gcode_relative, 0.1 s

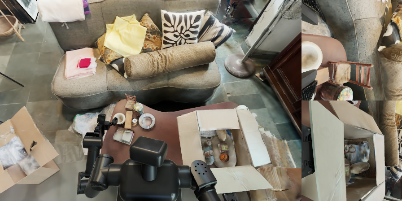R -53 -485 333, 86 5 -51, 6 -100 0, 0. L 461 349 215, 80 -11 -59, -16 -99 -3, 82. Camera -32 -10 1491, 45 2 -89, 3 -100 0

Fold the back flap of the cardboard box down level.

T1 G91 G1 X12.8 Y0.5 Z14.5 A0.1 B1.4 C-0.2 S0.0
